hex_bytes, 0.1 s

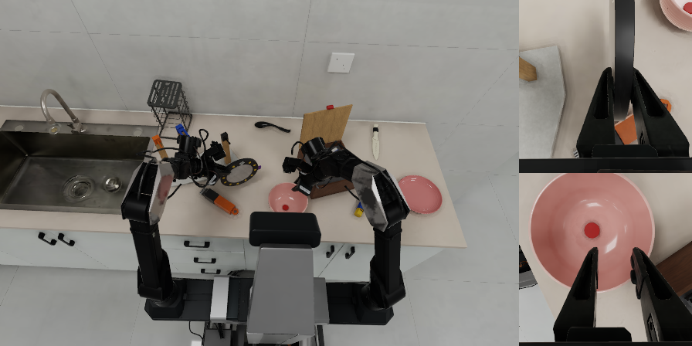R 143 899 512, -42 89 17, 36 -1 93, 25. L -105 883 559, 71 63 31, 41 -2 -91, 11. Camera 1051, 1 85 53, 100 -2 0

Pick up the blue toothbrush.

7878337E077D7E08BBB9D7DE77C836873857774FFF
